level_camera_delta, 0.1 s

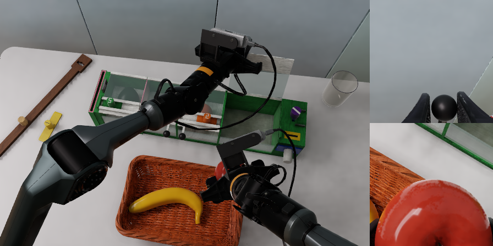R 104 800 231, -8 91 41, 94 -7 34, 76. L 136 715 527, 60 25 76, 79 -32 -52, 18. Camera 939, 0 91 41, 100 0 0

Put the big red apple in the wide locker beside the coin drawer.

R510474517503526506489 L500500500500500500494
